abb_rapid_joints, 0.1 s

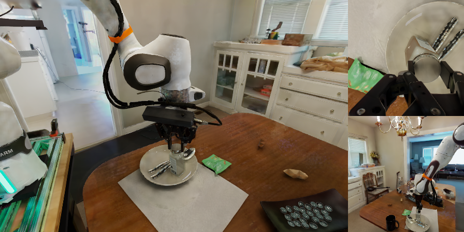R joints -29 14 17 -141 -9 157 -54, 471 -95 124, 1 -1 -100, -74 67 -1, 42. Camera 285 -527 485, 34 82 -46, 92 -39 -2
MoveAbsJ [-29.5,14.4,16.7,-141.5,-8.8,157.1,-54.1], vmax, fine, tool0;
g_MoveTo 42.2;

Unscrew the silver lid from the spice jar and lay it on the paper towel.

MoveAbsJ [-31.3,10.8,19.0,-140.9,-5.8,152.6,-59.0], vmax, fine, tool0;
g_MoveTo 2.5;
